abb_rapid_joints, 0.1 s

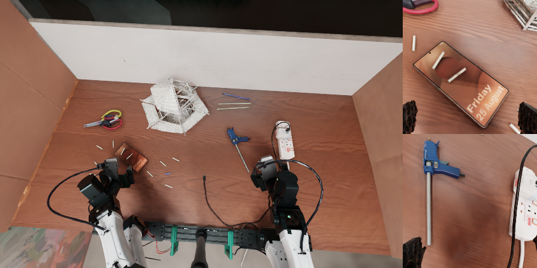R joints 2 43 26 -19 -1 -28, 274 -241 160, 80 4 -60, 32 -87 38, 89. L joints 41 45 18 -15 31 19, 236 353 118, 81 5 -59, 12 -99 8, 78. Camera 66 9 914, 40 3 -92, 7 -100 0
T_ROB_R: MoveAbsJ [2.4,43.0,25.7,-19.0,-1.0,-28.1], vmax, fine, tool0;
T_ROB_R: g_MoveTo 89.3;
T_ROB_L: MoveAbsJ [41.0,45.5,18.0,-15.4,30.9,18.8], vmax, fine, tool0;
T_ROB_L: g_MoveTo 77.6;

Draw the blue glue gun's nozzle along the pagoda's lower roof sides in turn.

T_ROB_R: MoveAbsJ [1.4,55.7,37.4,-24.1,-6.0,-38.7], vmax, fine, tool0;
T_ROB_R: g_MoveTo 82.3;
T_ROB_L: MoveAbsJ [49.8,58.4,25.3,-18.2,40.3,37.4], vmax, fine, tool0;
T_ROB_L: g_MoveTo 70.0;
